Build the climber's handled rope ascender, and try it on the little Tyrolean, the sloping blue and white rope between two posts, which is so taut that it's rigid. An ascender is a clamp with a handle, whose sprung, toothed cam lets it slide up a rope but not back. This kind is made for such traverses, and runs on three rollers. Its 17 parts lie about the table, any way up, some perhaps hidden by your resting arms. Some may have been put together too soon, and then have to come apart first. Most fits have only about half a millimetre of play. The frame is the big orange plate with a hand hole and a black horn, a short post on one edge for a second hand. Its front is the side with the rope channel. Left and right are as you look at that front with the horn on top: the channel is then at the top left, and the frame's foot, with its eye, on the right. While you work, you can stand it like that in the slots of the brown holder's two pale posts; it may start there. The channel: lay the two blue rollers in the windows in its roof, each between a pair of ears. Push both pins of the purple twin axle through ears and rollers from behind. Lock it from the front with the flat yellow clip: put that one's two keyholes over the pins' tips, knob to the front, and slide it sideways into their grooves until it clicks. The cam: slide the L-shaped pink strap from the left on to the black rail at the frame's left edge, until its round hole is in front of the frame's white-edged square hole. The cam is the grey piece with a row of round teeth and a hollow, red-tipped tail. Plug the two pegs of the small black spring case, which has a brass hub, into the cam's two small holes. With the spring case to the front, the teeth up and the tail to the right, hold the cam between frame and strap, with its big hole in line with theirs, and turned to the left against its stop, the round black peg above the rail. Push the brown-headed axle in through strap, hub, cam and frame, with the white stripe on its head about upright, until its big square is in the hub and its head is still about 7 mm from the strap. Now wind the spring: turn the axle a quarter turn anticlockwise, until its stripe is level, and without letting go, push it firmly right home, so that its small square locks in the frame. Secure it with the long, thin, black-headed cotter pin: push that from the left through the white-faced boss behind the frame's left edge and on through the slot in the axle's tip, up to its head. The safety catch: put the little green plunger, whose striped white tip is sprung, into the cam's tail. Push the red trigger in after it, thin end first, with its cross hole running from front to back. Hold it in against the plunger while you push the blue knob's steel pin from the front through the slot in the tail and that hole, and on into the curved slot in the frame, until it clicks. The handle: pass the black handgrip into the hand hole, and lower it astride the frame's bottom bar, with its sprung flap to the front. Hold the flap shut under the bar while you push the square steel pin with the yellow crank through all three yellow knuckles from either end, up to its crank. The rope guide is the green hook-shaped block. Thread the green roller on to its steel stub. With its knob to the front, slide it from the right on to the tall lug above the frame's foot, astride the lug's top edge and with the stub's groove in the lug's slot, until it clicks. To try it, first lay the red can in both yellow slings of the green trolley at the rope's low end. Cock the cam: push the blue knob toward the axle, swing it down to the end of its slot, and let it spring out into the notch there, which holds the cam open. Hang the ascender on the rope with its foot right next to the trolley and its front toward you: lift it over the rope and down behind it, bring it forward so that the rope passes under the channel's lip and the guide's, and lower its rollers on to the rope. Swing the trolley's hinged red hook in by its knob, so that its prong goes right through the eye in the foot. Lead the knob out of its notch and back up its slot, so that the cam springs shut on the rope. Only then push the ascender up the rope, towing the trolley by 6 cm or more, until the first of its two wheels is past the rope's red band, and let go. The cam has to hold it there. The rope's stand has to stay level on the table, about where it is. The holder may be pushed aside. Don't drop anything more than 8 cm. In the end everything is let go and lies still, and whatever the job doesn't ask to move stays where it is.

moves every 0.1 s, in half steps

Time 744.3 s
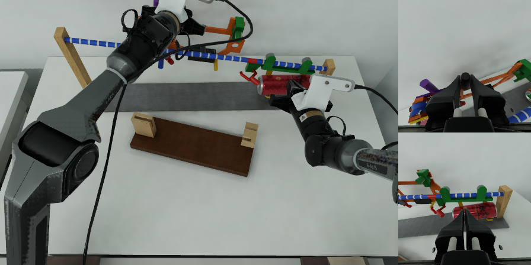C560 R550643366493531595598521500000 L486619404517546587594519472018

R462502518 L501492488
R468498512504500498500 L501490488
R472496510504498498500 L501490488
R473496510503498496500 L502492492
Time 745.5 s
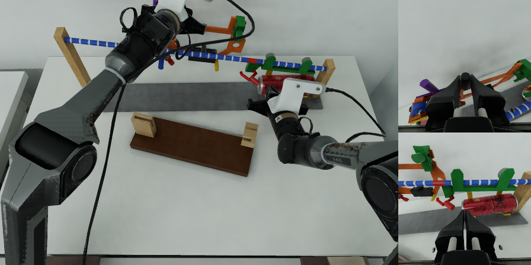C560 R540650368494536593598519500000 L486617403517547587594518472018

R493480504
R493480504
R495482503
R495482503
R495484503
R495484503
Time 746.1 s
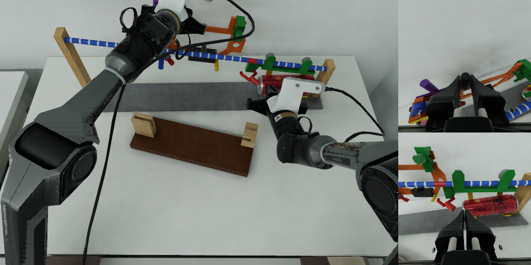C560 R540650368494535594598518500000 L486617403517547587594518472018

R496486502
R496490502
R497496499
hold
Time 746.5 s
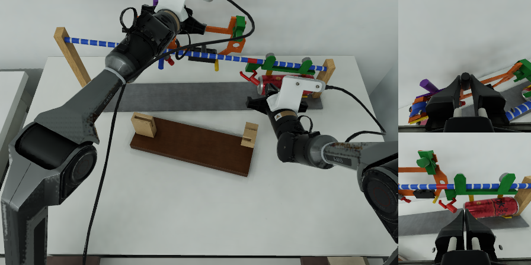C560 R540648369493534594598518501000 L486617403517547587594518472018

hold
hold
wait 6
L502506495
L502512490498500501490
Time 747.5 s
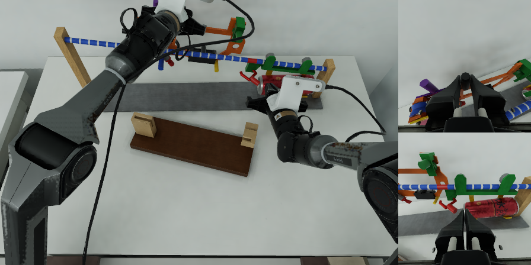C560 R539648369493534594598518501000 L486618403516548586594518472018

L501508488
L503496485
L505484484504502498490
L507480483
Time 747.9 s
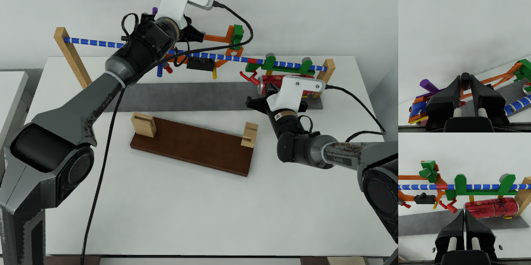C560 R539648369493533594598518501000 L485621400516550585594518472018

L506480486504502498490
L505484484
L503488485
L503490485500500500490
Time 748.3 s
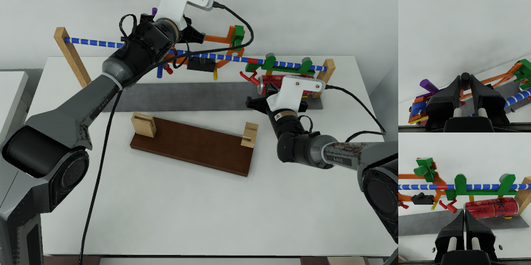C560 R539648369493533594598518501000 L486620398516550585594518472018

L504490486
L504490486
L504492486
L502494487
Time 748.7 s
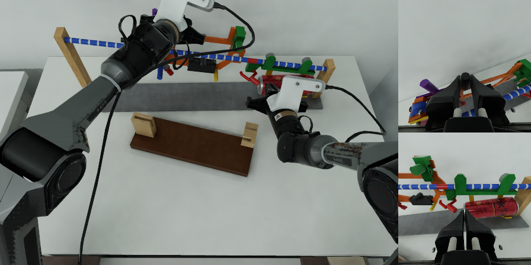C560 R539648369493534594598518501000 L486619396516550585594518471018

L502494490
L502494492500498500490
L502492492
L501492493
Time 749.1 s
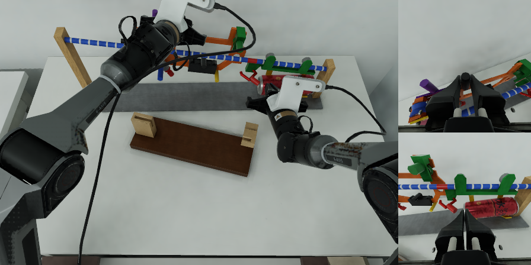C560 R539648369493534594598518501000 L486619395516550585594517472018

L499494494
L500496496
hold
hold
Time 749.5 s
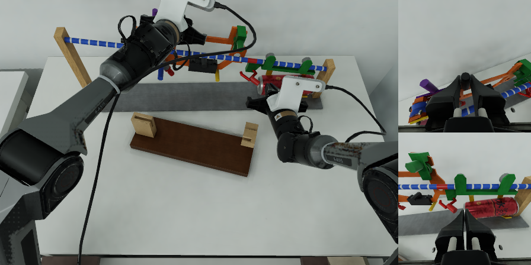C560 R539648369493534594598518501000 L486618395517550585594517472018

hold
hold
hold
hold
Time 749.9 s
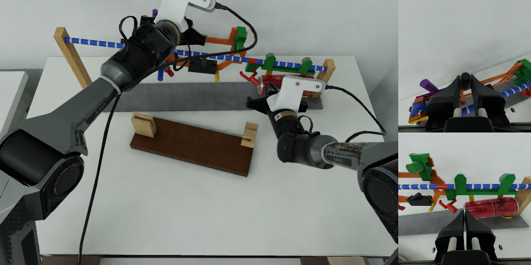C560 R539648369493534594598518501000 L486618395516550585594518472018

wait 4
L500498500501500497490
L500496500
hold
hold
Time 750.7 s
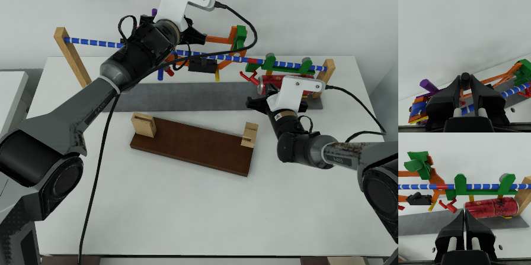C560 R539648369493534594598518501000 L486617394516550585595517473018

hold
hold
hold
hold
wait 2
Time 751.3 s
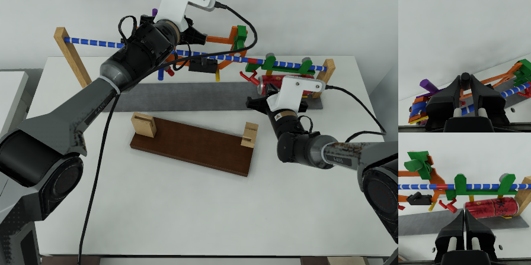C560 R539648369493534594598518501000 L486617394516550585595517472018

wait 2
L499504498
L500506496501502502490
L499506494
L499502494
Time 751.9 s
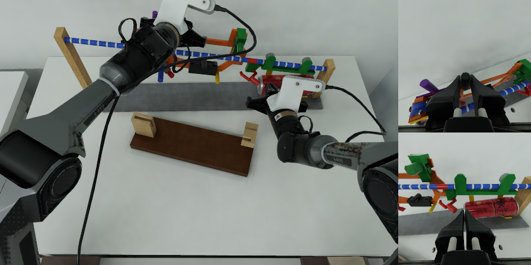C560 R539648369493534594598518501000 L486619394517550585594517472018

L499498494
L501496493
L502498490
L502498490
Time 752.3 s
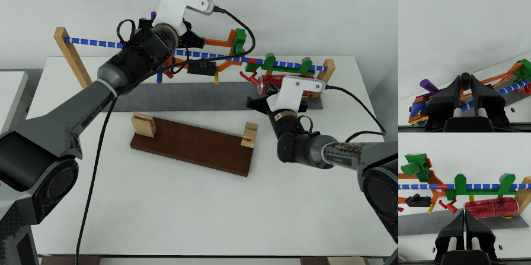C560 R539648369493534594598518501000 L486618393516549585594517472018

L504500491
L504502491
L504502491
L504502491
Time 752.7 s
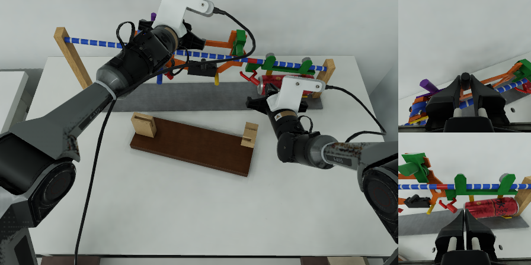C560 R539648369493534594598518501000 L486618391517549586594517472018

L504504491
L503504489
L503504489
L502504490
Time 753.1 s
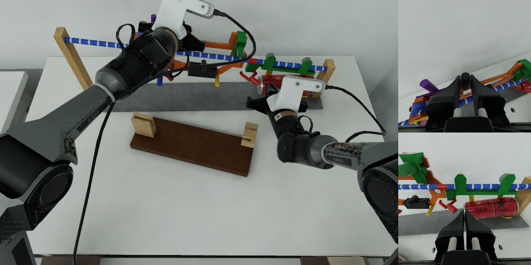C560 R539648369493534594598518501000 L486618390517549586594517472018

L502504492
L502506492496500502490
L502506490
L502506490
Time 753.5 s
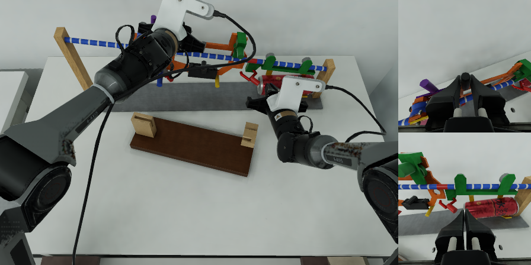C560 R539648369493534594598518501000 L486618389517549586594517471018

L501504488
L502500490
L502500492
L503502494
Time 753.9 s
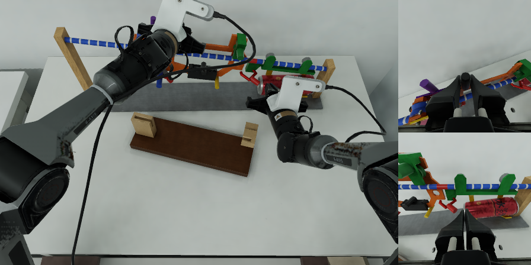C560 R539648369493534594598518501000 L486618389517549585594517471018

L503502494
L503500494
L502500495
L502500495
L502500495
hold
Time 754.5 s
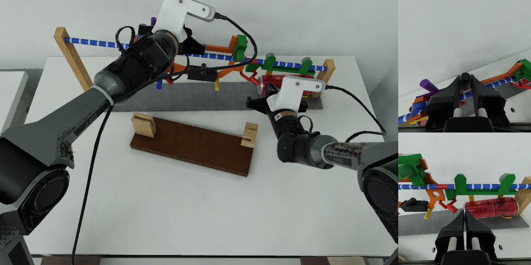C560 R539648369493534594598518501000 L486618388517550585594518471018

hold
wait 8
L501506502
L501512502502500499490
L501512502
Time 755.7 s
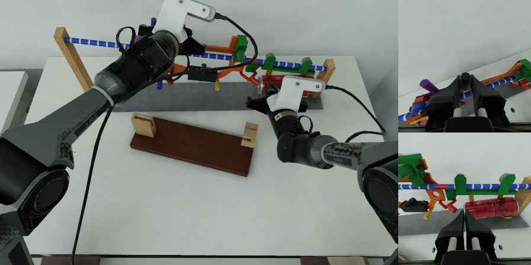C560 R539648369493534594598518501000 L486618387516550585594517472018

L504516503
L502520504
L499526503
L496530505
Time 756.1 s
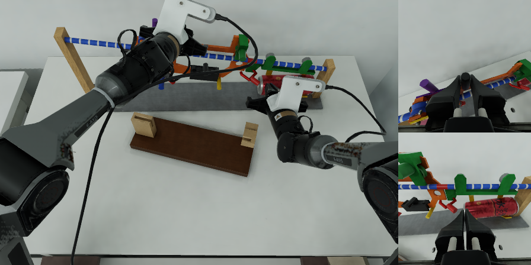C560 R539648369493534594598518501000 L487618387517548586595516472018

L496526505
L496522505
L496520505
L496520505
L493520504
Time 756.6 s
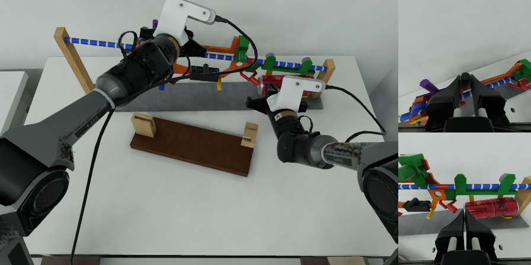C560 R539648369493534594598518501000 L487619387518548586594516472018

L495520503
L496520505
L496516505
L495512503
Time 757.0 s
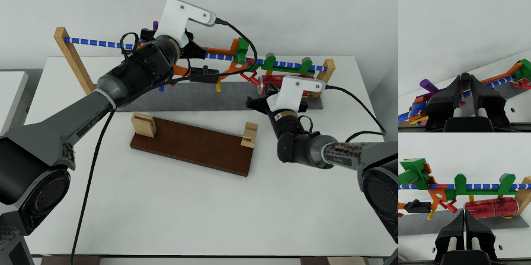C560 R539648369493534594598518501000 L487621388517549586594517471018

L496508502
L498504501
hold
hold
hold
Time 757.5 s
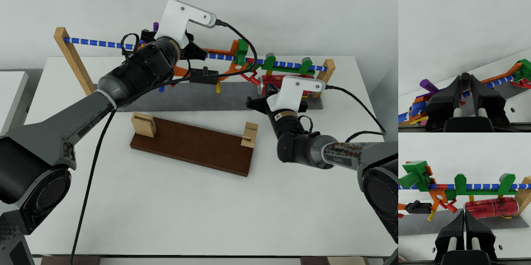C560 R539648369493534594598518501000 L487621388517549586594517471018

hold
L500504500498498501490
L503510501496496500490
L503508501
L500506500
L499506498
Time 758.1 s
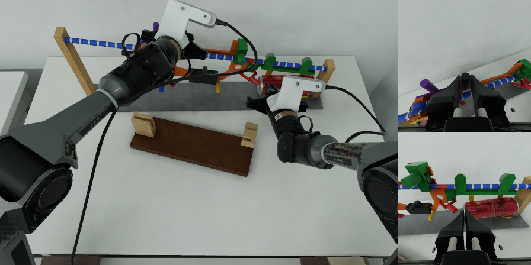C560 R539648369493534594598518501000 L487622388516549585594517472018

L501506497
L501506497
L499506498
L500504500
L502504499
L502504499
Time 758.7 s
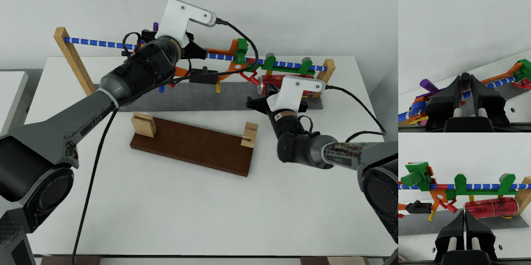C560 R539648369493534594598518501000 L487622388516550585595517473018

L501504497
L501504497
L501504497
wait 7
R500496513
R499494528503500501500
R494498532
R495508534
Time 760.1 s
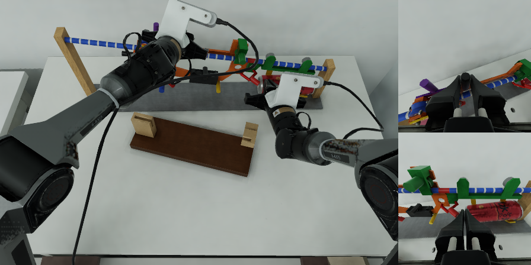C560 R538647371492532594598518502000 L487622388516550585595517473018

R491514525
R484514517
R478508509496502502500
R474502507
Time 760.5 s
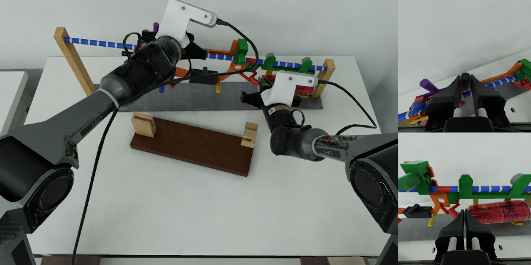C560 R536649373493532594598519501000 L487622388516550585595517472018

R473498505
R473498505
R473498505
R474496507
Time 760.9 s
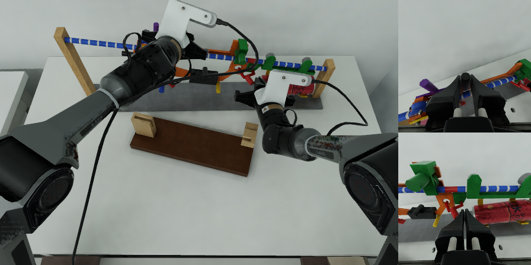C560 R533648374493533594598519500000 L487622388516550585595517472018

R472496508
R472496508
R472496508
R472496508
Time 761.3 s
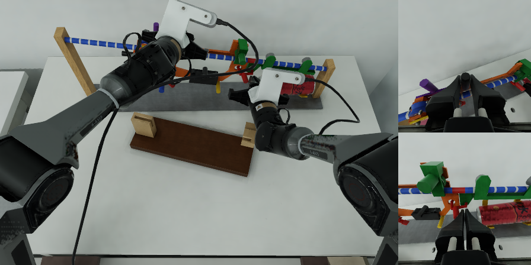C560 R529648374494532594598519500000 L487622388516550585595517472018

R474496507
R474496507
R482502500
R491508496498498496500
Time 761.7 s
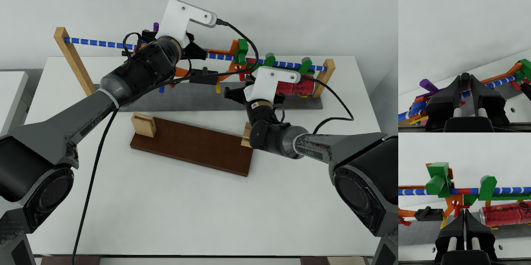C560 R527647375494532594598519499000 L487622388516550585595517472018

R493510495
R498510492
R501510488
R502510490
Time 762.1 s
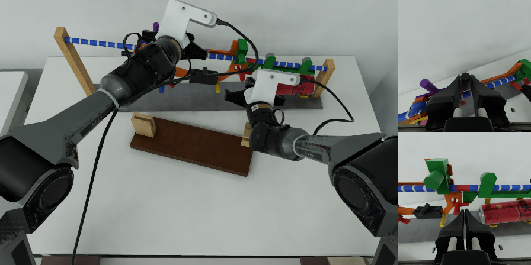C560 R527649373494533594598518500000 L487622388516550585595517472018

R502502492
R501494493501498502500
R500492496
R499490498
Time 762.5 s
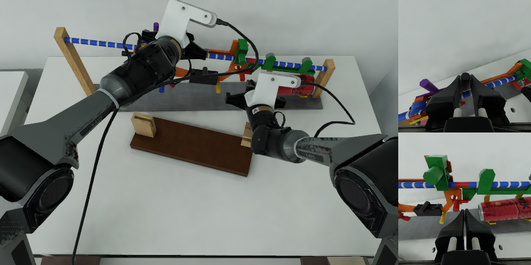C560 R528649372494534594598518500000 L487622388516550585595517472018

R499492498
R500494500
R500494500
R500494500
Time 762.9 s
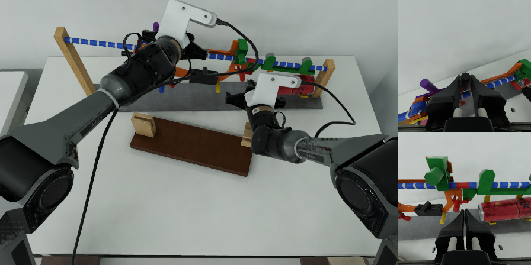C560 R527649372493534594598518500000 L487622388516550585595517472018

R500494500
hold
hold
hold
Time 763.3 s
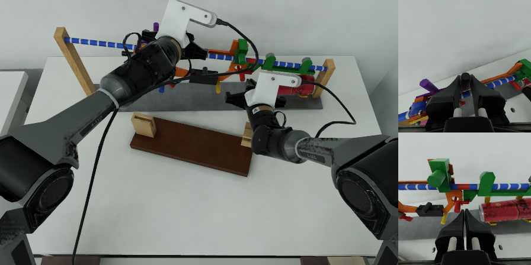C560 R527648372493533594598518501000 L487622388516550585595517472018

hold
R500498491497500499500
R498492483495500498500
R499488476495500498500
R497488472492500498500
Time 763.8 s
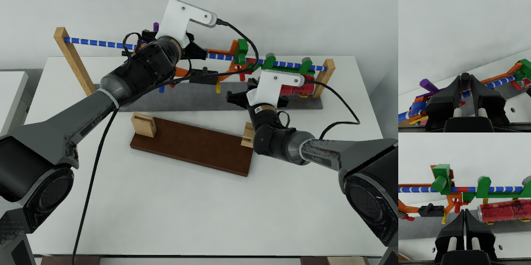C560 R528645370494533594598518500000 L487622388516550585595517472018

R499472464495502498530
R500456457497504499530
R472406456510506515520
R443366456522508529500
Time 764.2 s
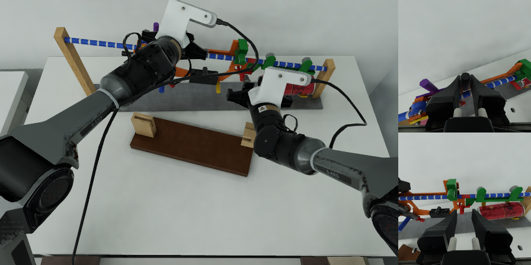C560 R526634364495530595597522498029 L487622388516550585595517472018

R398396466523506549500
R369438479518502560500
R354492485511498564500
R349528487507496564500
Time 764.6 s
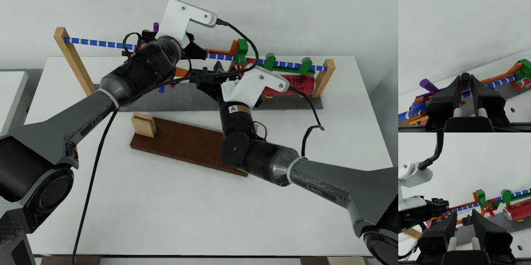C560 R507622360490515598585552500029 L487622388516550585595517472018

R343550481503492562500
R339558474501488563500
R355570477497484554500
R373582481492484545500
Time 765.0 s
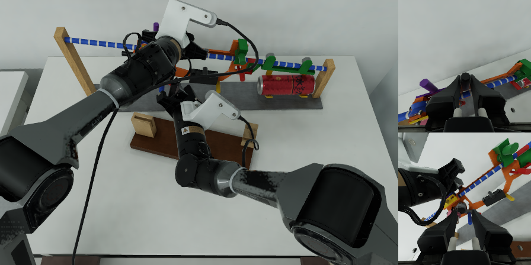C560 R483633356483512598563577502029 L487622388516550585595517472018

R413578503492488527500
R445568520496492514500
R470552525498494505500
R483542523500496500500
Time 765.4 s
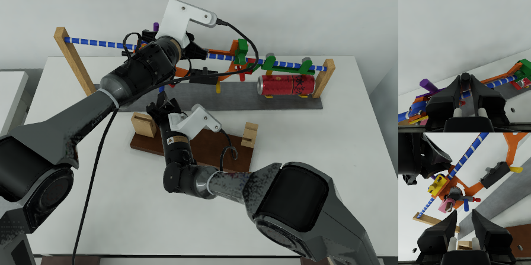C560 R476646358480514597556583500029 L487622388516550585595517472018

R488522515
R489504508
R488492504
R488490504
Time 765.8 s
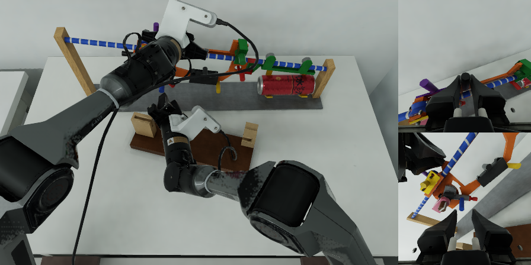C560 R476648360480515597556583499029 L487622388516550585595517472018

R490490503
R490490503
R492494502
R494496501
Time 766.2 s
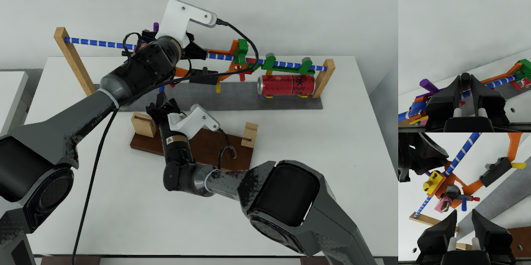C560 R475647360479513597556583501029 L487622388516550585595517472018

hold
hold
hold
hold
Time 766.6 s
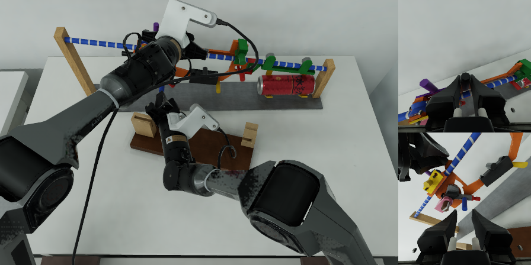C560 R475647360478514597556583501029 L487622388516550585595517472018

hold
R492498515498498501500
R485496531498496501500
R487498527
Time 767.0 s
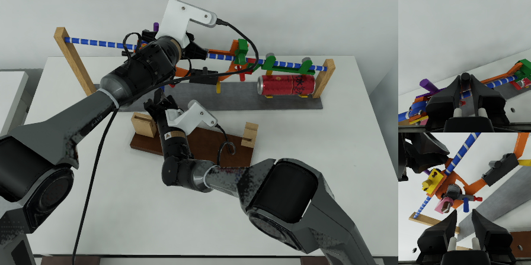C560 R473647363477514596556583501029 L487622388516550585595517472018

R492500527
R495502525
R497502520
R497502520
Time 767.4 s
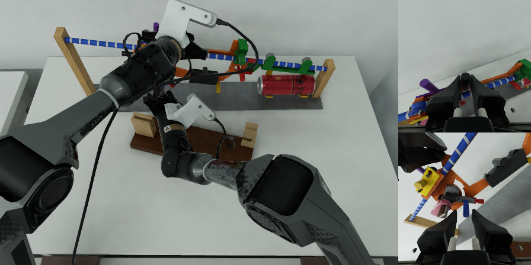C560 R473648367477514596556583501029 L487622388516550585595517472018

R499502519
R499498514
R499498514501498497500
R499498514
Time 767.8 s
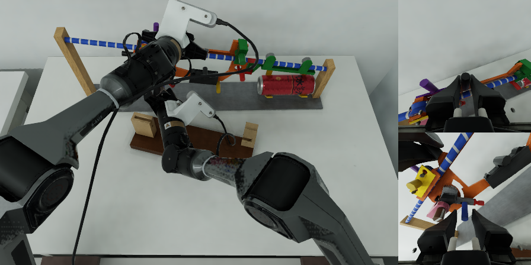C560 R472649369476515596557582501029 L487622388516550585595517472018

R498496513
R498498513
R498496510
R498494508
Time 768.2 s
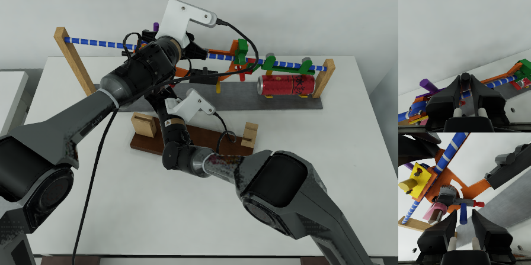C560 R472650371476515596557582502029 L487622388516550585595517472018

R499494507
R500494504
R499494503
R499494503
